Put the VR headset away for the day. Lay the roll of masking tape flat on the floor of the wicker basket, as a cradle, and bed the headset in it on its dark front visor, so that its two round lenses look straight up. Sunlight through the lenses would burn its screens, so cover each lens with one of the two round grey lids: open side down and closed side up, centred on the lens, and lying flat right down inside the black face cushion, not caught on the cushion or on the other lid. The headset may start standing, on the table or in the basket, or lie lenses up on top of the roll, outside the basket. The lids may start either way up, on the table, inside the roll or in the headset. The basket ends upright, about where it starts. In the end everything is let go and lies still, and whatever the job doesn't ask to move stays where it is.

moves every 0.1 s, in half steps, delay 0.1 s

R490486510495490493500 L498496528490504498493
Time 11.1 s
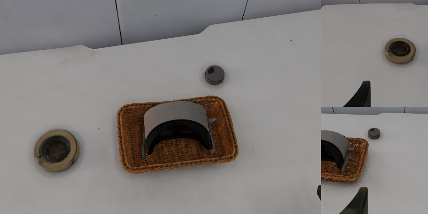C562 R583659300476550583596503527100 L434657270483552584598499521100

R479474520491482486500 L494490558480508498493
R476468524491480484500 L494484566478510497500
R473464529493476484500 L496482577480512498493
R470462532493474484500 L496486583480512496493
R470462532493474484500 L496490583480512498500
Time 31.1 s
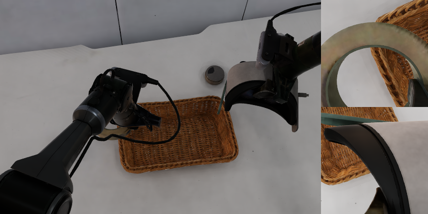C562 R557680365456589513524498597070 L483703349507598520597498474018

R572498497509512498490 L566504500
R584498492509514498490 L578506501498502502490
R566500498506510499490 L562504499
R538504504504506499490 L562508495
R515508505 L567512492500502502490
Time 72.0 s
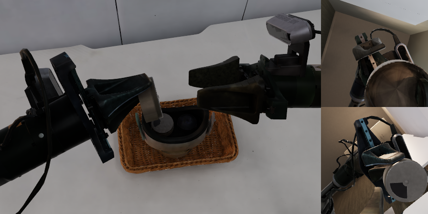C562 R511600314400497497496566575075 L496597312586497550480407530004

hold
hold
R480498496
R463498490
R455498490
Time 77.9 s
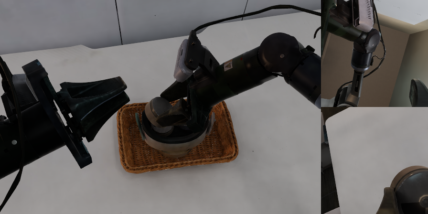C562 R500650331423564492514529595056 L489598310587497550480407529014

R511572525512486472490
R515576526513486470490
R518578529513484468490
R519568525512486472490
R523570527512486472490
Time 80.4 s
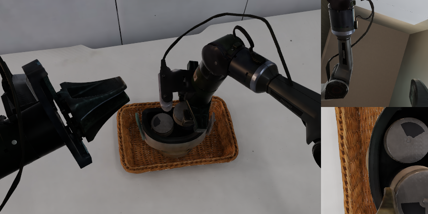C562 R513690349475597499493499600056 L489598310587497550480407530014

R505506497
R502506498
R502504498
hold
hold
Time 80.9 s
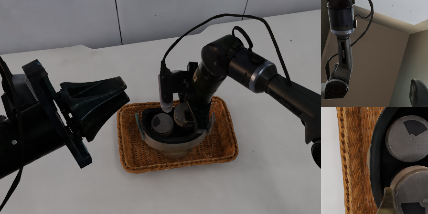C562 R513691349476597498492500600056 L489598310587497550480407530014

hold
R504508499
R509514498
R509522498
R506524501
R501514506
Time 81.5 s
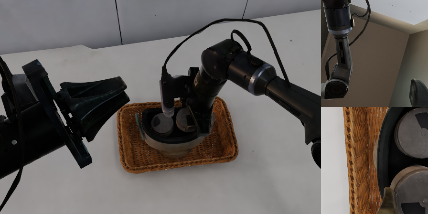C562 R515694347478598496491502600056 L489598310587497550480407530014

R498512510503502505490
R498514510
R498516508
R498516508
R501518506
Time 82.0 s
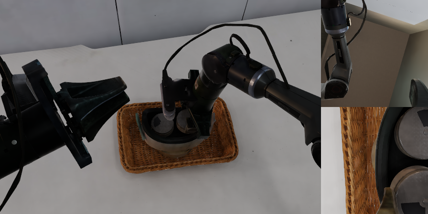C562 R515697347477597497490500600056 L489598310587497550480407530014

R501520506
R503520507
R503516507
R501508504
R499504504
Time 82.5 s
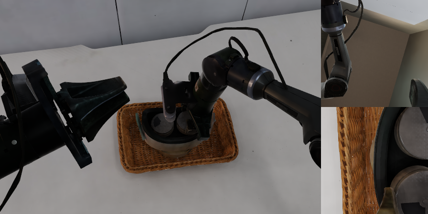C562 R515699348478597497490501600056 L489598310587497550480407530014

R497502503
R499502504
R497502503
R497502503
R497500503
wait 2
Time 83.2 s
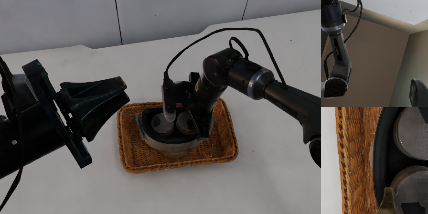C562 R515700348477597497491501600056 L489598310587497550480407530014

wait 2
R500500502
R499502504
R499500504
R499500504
R499496504502500500514
R499494504502500500511
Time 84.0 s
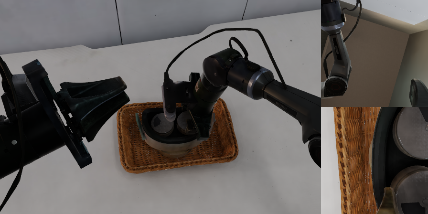C562 R516701348477597497492501600057 L489598310587497550480407530014

R497494503502500500508
R499492504
R500472502
R500454500503500503500
R503438495503500503500
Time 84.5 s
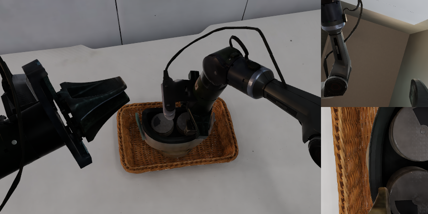C562 R515699349475597498492500600066 L489598310587497550480407530014

R506430491505500503500
R507426487507500506500
R508426483509500506500
R507424479508500508500
R506424473508500508500
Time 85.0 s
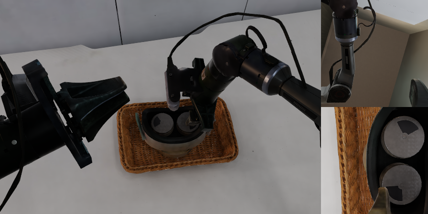C562 R515685349470595504492493599066 L489598310587497550480407530014

R506450475505500505500
R505476479
R503496484
R503502488
R503500488
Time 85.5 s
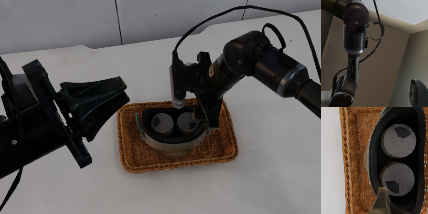C562 R516677347467594508493489599066 L489598310587497550480407530014

R501498488
R502498490
R501498494
hold
hold
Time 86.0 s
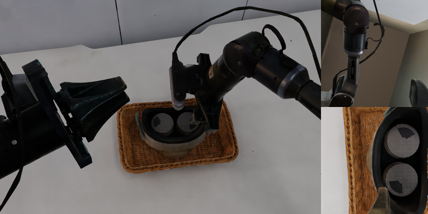C562 R516677346467594507493490599066 L489598310587497550480407530014

hold
hold
hold
hold
hold
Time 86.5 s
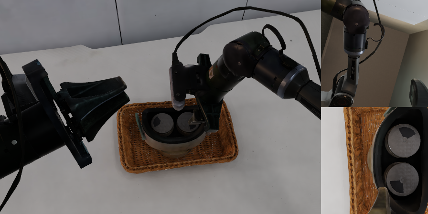C562 R516677346467594507493491599066 L489598310587497550480407530014

hold
hold
hold
hold
hold
